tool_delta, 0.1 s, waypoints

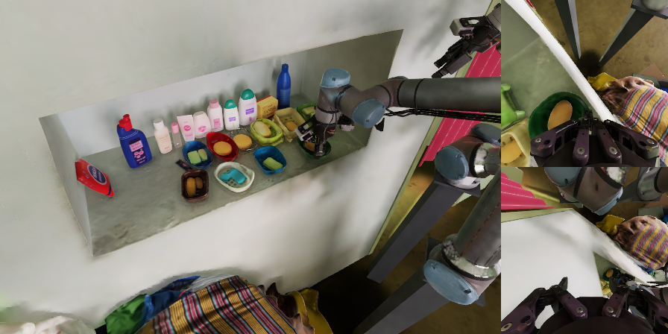R 574 436 808, -41 88 23, -49 -1 -87, 88. L 240 709 714, -1 100 0, -17 0 -99, 3. Camera 757, 0 73 68, 100 0 0

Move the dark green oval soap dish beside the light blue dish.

L474516502500500500497
